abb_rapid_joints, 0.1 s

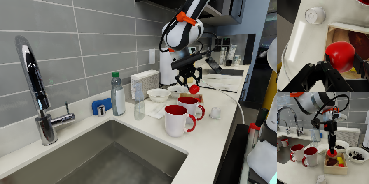R joints -28 1 3 -141 -22 124 53, 340 -228 291, -35 -18 -92, 81 43 -39, 45. Camera 94 462 519, 64 -69 -33, -74 -67 -4
MoveAbsJ [-27.8,1.4,3.2,-140.6,-22.2,124.3,52.5], vmax, fine, tool0;
g_MoveTo 45.1;

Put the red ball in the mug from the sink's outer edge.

MoveAbsJ [-27.2,-10.7,3.2,-148.0,-19.1,127.6,39.8], vmax, fine, tool0;
g_MoveTo 4.8;
